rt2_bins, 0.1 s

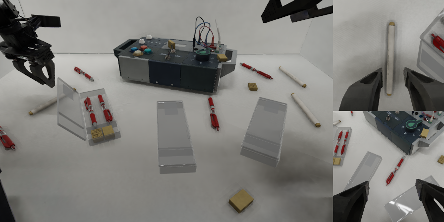R 211 -163 255, 60 41 -69, 49 -87 -9, 68. L 363 328 73, 19 -10 -98, -47 -88 0, 28. Camera -104 13 312, 81 0 -59, -1 -100 0

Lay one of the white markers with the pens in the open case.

0 128 128 128 128 128 128 0 128 128 126 127 128 126 152
